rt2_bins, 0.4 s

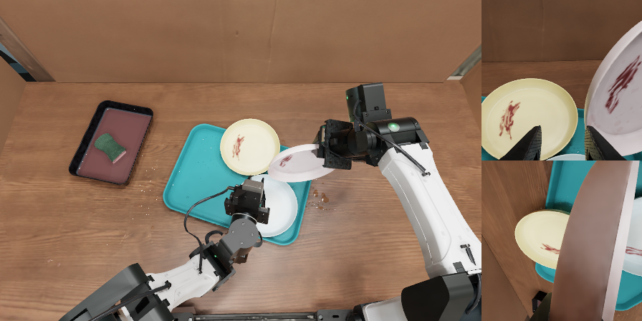R 390 -148 221, 34 34 -88, -94 8 -33, 14. L 324 -5 173, 94 -29 -17, -28 -96 10, 28. Camera 77 46 859, 40 -2 -91, -2 -100 1

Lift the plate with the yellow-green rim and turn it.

0 119 91 124 122 102 130 255 140 146 118 124 165 127 178
